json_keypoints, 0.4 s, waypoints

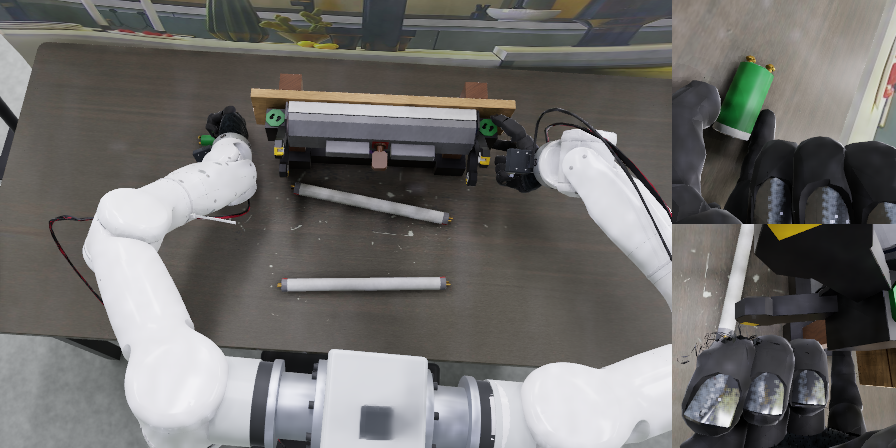R 516 -203 235, 69 71 -14, 4 15 99, 61, tips -23 -116 208, -14 -192 202, 2 -128 109, 15 -127 98, 24 -125 89. L 587 355 14, -1 50 -86, 100 3 1, 32, tips -17 138 193, -9 175 188, -18 123 105, -6 123 92, 0 126 80. Camera -41 48 1253, 34 1 -94, 7 -100 1
{"right": {"points": [432.4, -288.3, 251.4, 513.9, -209.5, 194.9, 517.4, -197.5, 275.1], "thumb": [-23.3, -116.1, 208.2], "index": [-13.6, -192.0, 202.3], "middle": [2.3, -128.3, 109.4], "ring": [15.1, -127.2, 97.9], "little": [24.3, -125.1, 89.4]}, "left": {"points": [587.8, 295.0, 117.6, 613.1, 356.1, 14.1, 560.9, 354.6, 13.6], "thumb": [-16.6, 137.9, 192.7], "index": [-9.0, 174.6, 188.1], "middle": [-18.2, 122.7, 104.9], "ring": [-6.2, 123.0, 92.4], "little": [-0.3, 126.0, 80.1]}}

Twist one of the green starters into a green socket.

{"right": {"points": [432.1, -287.4, 251.2, 513.8, -209.0, 193.8, 517.3, -196.5, 275.8], "thumb": [-23.1, -116.2, 208.3], "index": [-13.4, -191.9, 202.3]}, "left": {"points": [587.1, 293.8, 117.2, 596.3, 354.0, 13.3, 576.4, 353.6, 13.2], "thumb": [-8.8, 144.0, 189.4], "index": [-4.0, 165.7, 183.5], "ring": [-6.0, 123.0, 92.6]}}
